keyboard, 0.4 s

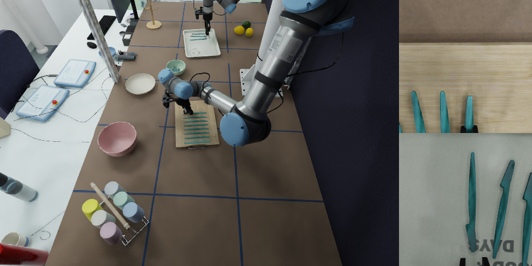R 62 939 1638, 0 100 0, -15 0 99, 22. L -51 962 814, 37 93 3, -8 0 100, 9. Camera 994, 0 82 57, 100 0 0

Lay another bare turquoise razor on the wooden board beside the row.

R> a11 f26 s1 L> a1 r3 z15
